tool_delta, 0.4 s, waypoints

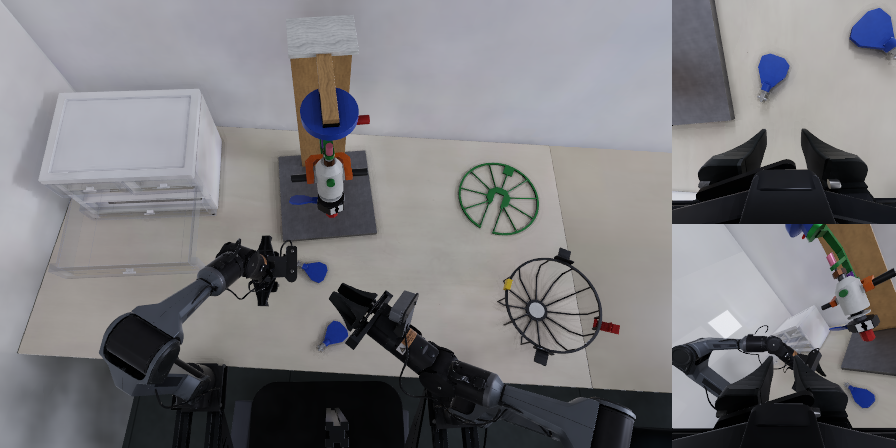R 24 774 169, -79 -1 62, 48 62 62, 25. L -133 1012 269, 20 97 12, -1 13 -99, 44. Camera 1088, 2 93 37, 100 -2 0

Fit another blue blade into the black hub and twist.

R498500502501500499499 L532473506485495526501
